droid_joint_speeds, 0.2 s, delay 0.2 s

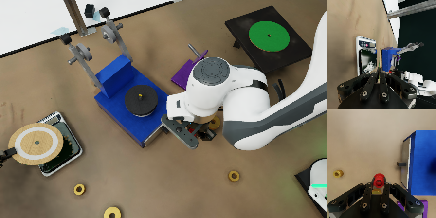R joints 1 16 42 -142 -21 152 -51, 328 -193 65, 0 0 -100, 94 35 0, 33. L joints 33 18 -31 -142 -85 124 65, 479 339 134, 20 -90 -39, 9 -38 92, 5. Camera 136 4 788, 39 -18 -90, -42 -91 0

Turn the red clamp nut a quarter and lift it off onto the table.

[0.12, 0.18, -0.18, 0.04, -0.22, 0.10, 0.15, 1.00, 0.00, 0.01, 0.00, 0.00, -0.01, 0.01, 0.01, 1.00]
